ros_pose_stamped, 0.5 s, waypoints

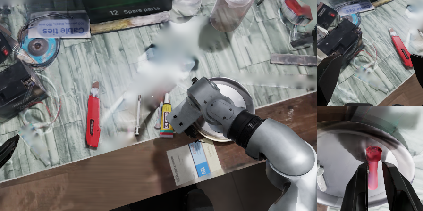R 322 -113 18, 12 -15 -98, 79 62 0, 15. L 219 290 190, 75 -28 -59, -32 -95 5, 82. Camera 159 1 713, 22 -1 -98, 3 -100 1
right_pose: {position: {x: 0.3224, y: -0.1126, z: 0.0178}, orientation: {x: 0.436, y: 0.895, z: -0.041, w: 0.084}}
right_gripper: {position: 0.0154}
left_pose: {position: {x: 0.2188, y: 0.2901, z: 0.1898}, orientation: {x: 0.883, y: -0.132, z: 0.440, w: 0.093}}
left_gripper: {position: 0.0817}

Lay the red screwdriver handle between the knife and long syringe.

right_pose: {position: {x: 0.3233, y: -0.1151, z: 0.0492}, orientation: {x: 0.434, y: 0.896, z: -0.045, w: 0.087}}
right_gripper: {position: 0.0052}
left_gripper: {position: 0.0818}
